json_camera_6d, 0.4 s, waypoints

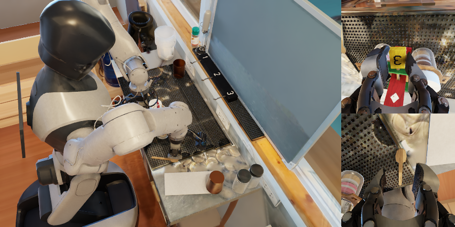R 22 169 1153, 0 62 78, -11 78 -62, 45. L -120 13 1233, 6 74 67, -31 -63 71, 24. Camera 1082, 0 -62 -78
{"right": {"position": [0.022, 0.169, 1.153], "rotation": [0.994, 0.087, -0.069, -0.111, 0.779, -0.617], "gripper": 0.045}, "left": {"position": [-0.120, 0.013, 1.233], "rotation": [-0.950, 0.248, -0.191, -0.308, -0.629, 0.714], "gripper": 0.024}}

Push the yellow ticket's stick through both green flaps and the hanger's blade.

{"right": {"position": [0.022, 0.169, 1.153], "rotation": [0.994, 0.088, -0.068, -0.111, 0.779, -0.617], "gripper": 0.044}, "left": {"position": [-0.112, 0.011, 1.235], "rotation": [-0.950, 0.248, -0.192, -0.308, -0.630, 0.713], "gripper": 0.000}}
